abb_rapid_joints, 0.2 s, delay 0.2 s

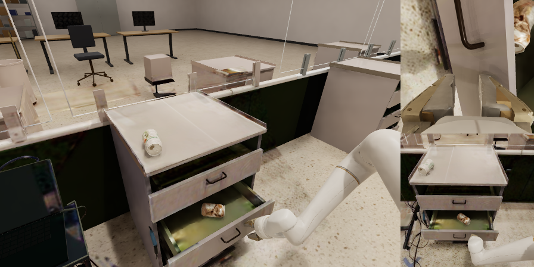R joints -20 56 65 115 -113 58 30, 527 -58 365, 64 7 -76, 76 -20 62, 32. Camera 129 490 1244, 71 -49 -50, -57 -82 0
MoveAbsJ [-20.1,56.0,65.1,115.5,-113.2,58.4,30.3], vmax, fine, tool0;
g_MoveTo 31.9;

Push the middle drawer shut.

MoveAbsJ [-16.6,56.8,60.3,107.0,-111.2,54.1,25.8], vmax, fine, tool0;
g_MoveTo 32.1;
